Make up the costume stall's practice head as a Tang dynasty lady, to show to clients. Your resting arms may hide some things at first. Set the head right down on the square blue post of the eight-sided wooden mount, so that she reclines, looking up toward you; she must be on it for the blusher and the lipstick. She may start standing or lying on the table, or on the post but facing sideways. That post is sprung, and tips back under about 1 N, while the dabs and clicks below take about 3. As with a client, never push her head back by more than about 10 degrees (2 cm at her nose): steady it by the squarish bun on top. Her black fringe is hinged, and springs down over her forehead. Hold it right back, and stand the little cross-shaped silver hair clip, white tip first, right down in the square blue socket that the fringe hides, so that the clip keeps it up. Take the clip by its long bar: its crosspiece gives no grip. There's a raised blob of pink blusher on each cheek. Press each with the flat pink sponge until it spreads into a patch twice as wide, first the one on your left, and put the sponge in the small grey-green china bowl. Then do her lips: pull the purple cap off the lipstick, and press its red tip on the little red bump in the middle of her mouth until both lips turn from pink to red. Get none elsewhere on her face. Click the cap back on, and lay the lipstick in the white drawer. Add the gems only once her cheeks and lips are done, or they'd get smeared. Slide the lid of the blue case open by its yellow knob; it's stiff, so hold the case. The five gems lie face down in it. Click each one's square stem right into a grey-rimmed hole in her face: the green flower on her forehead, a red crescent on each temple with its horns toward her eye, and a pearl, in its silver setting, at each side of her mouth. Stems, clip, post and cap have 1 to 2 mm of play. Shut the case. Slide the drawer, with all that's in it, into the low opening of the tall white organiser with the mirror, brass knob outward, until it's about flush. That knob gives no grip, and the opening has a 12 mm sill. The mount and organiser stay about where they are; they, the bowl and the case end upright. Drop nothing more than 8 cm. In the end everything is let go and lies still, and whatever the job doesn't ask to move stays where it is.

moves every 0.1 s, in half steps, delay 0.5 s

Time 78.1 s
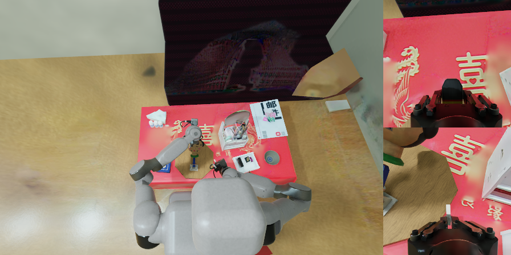C566 R539858339479584550586491551006e628753267 L502831385503592539600499496038e432762296

R500500510521470491495 L497498502
R502502509518470491495 Le488470517
R503500510520470490495 Le486460524
R503498510521472491495 L494496505
R502500509521472491495 L497498502
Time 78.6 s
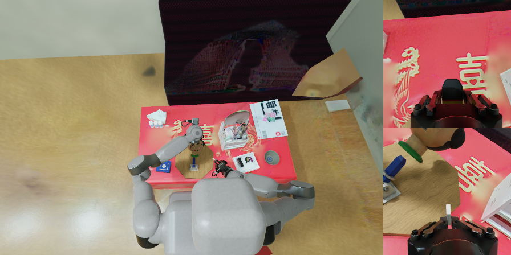C566 R538856343469575558567474570006e631749269 L502831385502592539600500496038e430755301

R503500510520470490495 Le492472516
R503500510520470490495 Le490464520
R504500512523472490495 L496496505
R502502509521472491495 L500498503
R502502509521470491495 L500500500
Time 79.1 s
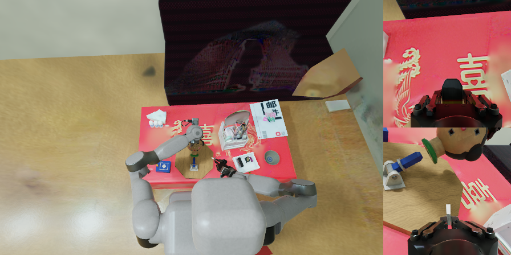C566 R537855345458566562543455578006e632746271 L501831385502592539600500496038e428750304

R500500513521470491495 Le495474514
R501500512520472490495 Le495468516
R500498513523470490495e495502504 L495496504
R498498514523470490495e495504504
R501502514521474491495
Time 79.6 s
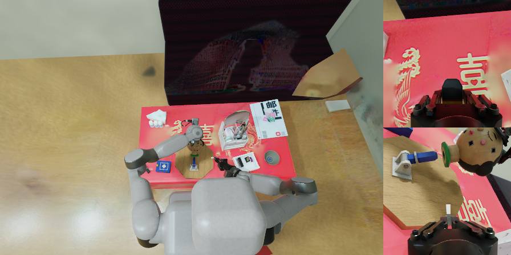C566 R536854347444557560514435575006e632744273 L502831385502592539600500496038e427745307

R498498514521472491495 Le497480510
R501500512515478493495 Le499476511
R504500512511486494495 L498496504
R501502504505494496495
hold
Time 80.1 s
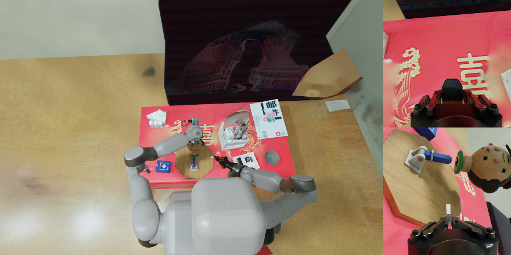C566 R535853350434551555492422562006e631744275 L502831385502592539600500496038e427742309

hold
hold
L499506493
L499510486500502500490
L500514480
